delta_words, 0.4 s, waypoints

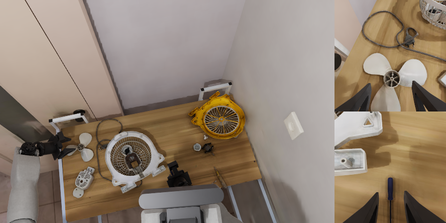R 15 1371 302, -26 77 57, 91 0 42, 34. L -486 1331 440, 66 67 36, 47 1 -88, 56. Camera 1429, -1 91 42, 100 1 0

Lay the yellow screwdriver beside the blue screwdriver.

R right 153 up 3 near 2 tipaway 2 cw 3 tipleft 4 open 1 L close 1
